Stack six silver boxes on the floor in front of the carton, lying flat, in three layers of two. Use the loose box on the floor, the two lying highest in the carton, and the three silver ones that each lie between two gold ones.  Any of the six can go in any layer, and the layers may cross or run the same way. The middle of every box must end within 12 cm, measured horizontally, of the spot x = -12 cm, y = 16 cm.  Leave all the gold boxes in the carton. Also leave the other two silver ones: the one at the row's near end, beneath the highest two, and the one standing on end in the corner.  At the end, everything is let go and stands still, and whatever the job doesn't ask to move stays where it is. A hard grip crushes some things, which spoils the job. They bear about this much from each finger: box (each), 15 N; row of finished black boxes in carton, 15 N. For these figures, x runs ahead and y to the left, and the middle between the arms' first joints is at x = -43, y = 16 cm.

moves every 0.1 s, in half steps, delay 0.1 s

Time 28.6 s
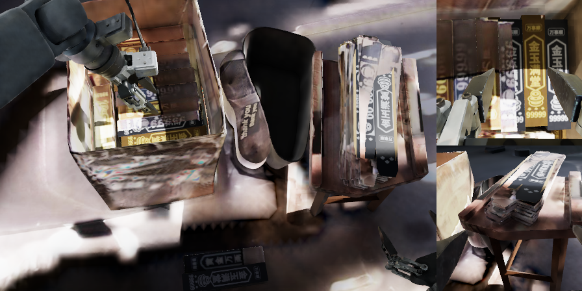C566 R583708306470527592595501531102e587657155 L467727370543590498514492401053e405617296

L506592492
L502568498
L498552496
L500528498
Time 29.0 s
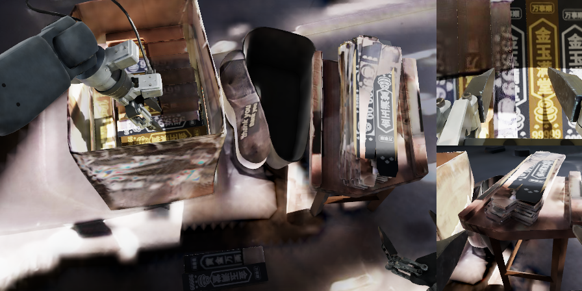C566 R583708306470527592595501531102e587657155 L467741369544590497513490401053e409627298

L500510498
hold
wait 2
L499500526510500503495
L495500552520500503495
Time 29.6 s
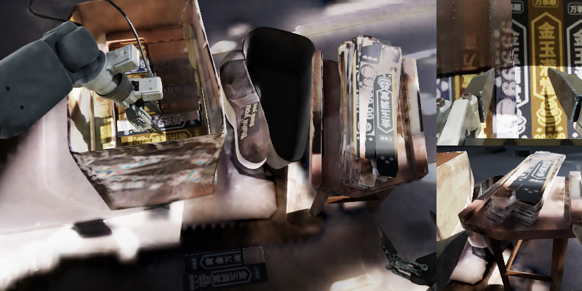C566 R583708306470527592595501531102e587657155 L467743371543590499513493401052e409629298

L494502562524500503495
L494506564526500503500
L498510540516500501500
L501512516506500500500
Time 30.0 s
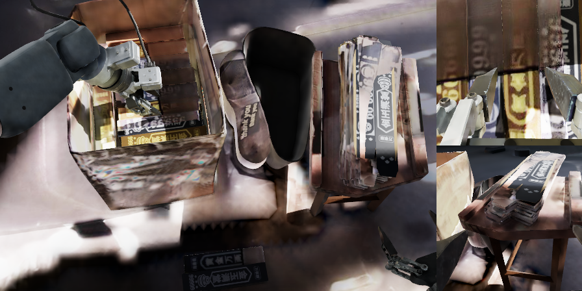C566 R583708306470527592595501531102e587657155 L465744382541590513513509401048e410629298

L500514508
L502516502e500518498
L502512496e494514494
L503508490
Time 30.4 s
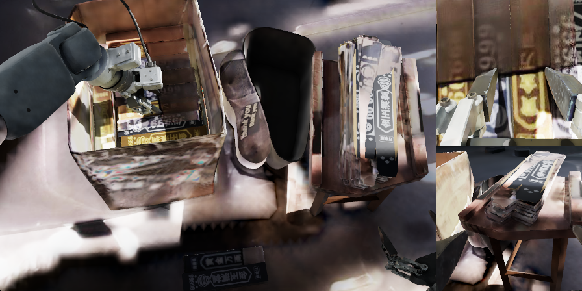C566 R583708306470527592595501531102e587657155 L466745384541590515513510401048e410631298

L501508482
L501506478
L501498480
L501490486
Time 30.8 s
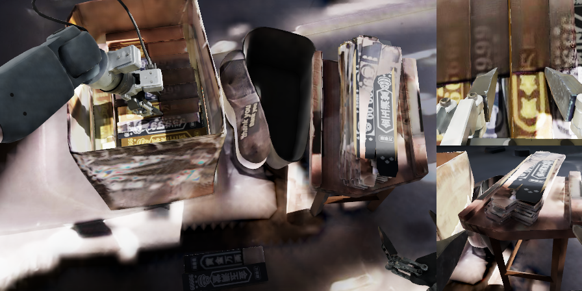C566 R583708306470527592595501531102e587657155 L466745381541590515513510401048e408631297

L501488476
L504488464
L509498452
L513504453
